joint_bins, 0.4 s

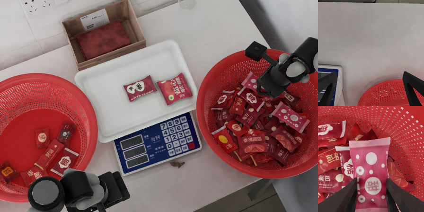R joints -68 59 -85 -80 75 40 -17, 427 -335 79, 20 18 -96, 40 -91 -8, 35. L joints -14 78 -18 -140 -30 -48 -83, 312 190 130, 1 2 -100, -2 100 2, 89. Camera 48 159 1181, 37 -17 -91, -42 -91 0

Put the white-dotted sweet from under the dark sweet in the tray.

94 106 128 111 98 152 90 87 128 128 128 128 128 128 128 252
